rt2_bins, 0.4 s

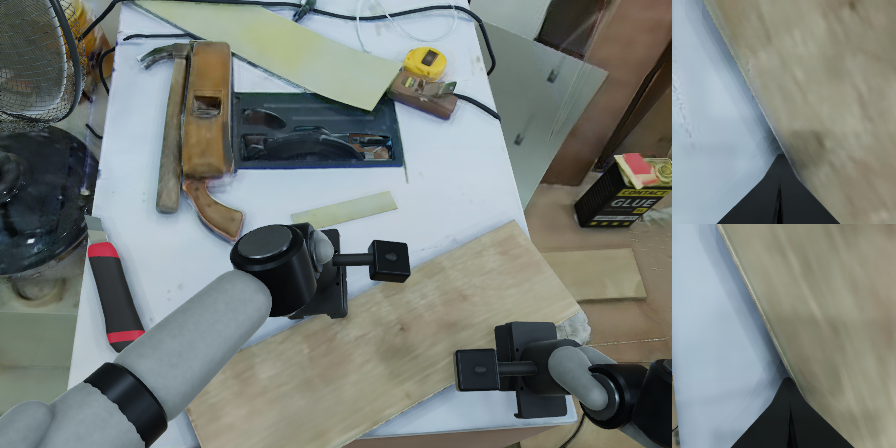R 401 -205 15, 21 33 -92, 98 -3 21, 0. L 501 -19 21, -5 -29 -96, -100 5 4, 0. Camera 240 59 713, 47 -12 -87, -8 -99 9

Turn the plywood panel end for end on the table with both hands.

0 139 102 128 131 130 129 255 97 120 130 123 129 124 255
